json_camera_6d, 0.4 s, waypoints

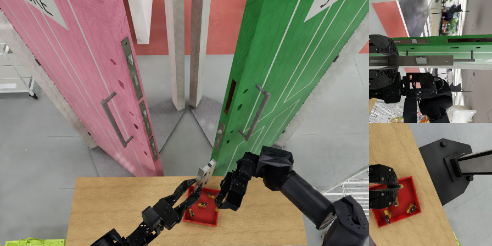R 134 312 1109, -27 69 67, -90 -43 8, 6. L 43 197 954, 71 -58 39, 70 63 -34, 20. Camera 1148, 0 -44 -90
{"right": {"position": [0.134, 0.312, 1.109], "rotation": [-0.341, 0.580, -0.740, -0.899, -0.430, 0.078], "gripper": 0.006}, "left": {"position": [0.043, 0.197, 0.954], "rotation": [0.049, -0.513, -0.857, 0.701, 0.629, -0.337], "gripper": 0.020}}

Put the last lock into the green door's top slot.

{"right": {"position": [0.109, 0.348, 1.161], "rotation": [-0.586, 0.306, -0.750, -0.718, -0.625, 0.306], "gripper": 0.000}, "left": {"position": [0.043, 0.197, 0.948], "rotation": [0.060, -0.500, -0.864, 0.698, 0.639, -0.321], "gripper": 0.000}}
